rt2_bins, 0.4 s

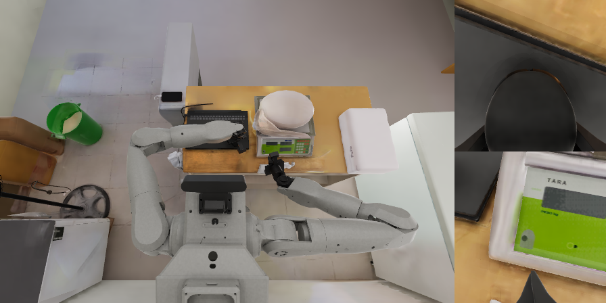R 378 -264 171, 77 20 -60, 26 -97 1, 0. L 507 -72 148, 16 8 -98, -39 92 1, 58. Camera 46 -36 1338, 30 0 -95, 1 -100 0

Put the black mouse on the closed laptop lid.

0 128 128 128 128 128 128 255 152 136 124 129 127 136 105
